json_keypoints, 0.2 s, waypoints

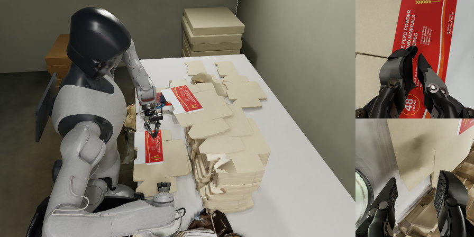R 275 -248 54, 4 76 -64, 4 64 76, 50. L 247 87 69, 11 -69 -72, -99 -16 1, 0. Camera 254 -909 996, 9 77 -63, 99 -12 0
{"right": {"points": [270.3, -339.4, 131.7, 273.8, -270.4, 27.5, 276.4, -225.2, 81.1]}, "left": {"points": [234.6, 169.8, 155.1, 237.6, 85.3, 69.3, 257.3, 88.6, 69.1]}}

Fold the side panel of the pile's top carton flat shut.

{"right": {"points": [270.3, -339.3, 129.9, 273.8, -270.3, 25.8, 276.4, -225.2, 79.2]}, "left": {"points": [234.6, 165.4, 153.9, 238.1, 80.3, 68.8, 257.9, 83.6, 68.7]}}
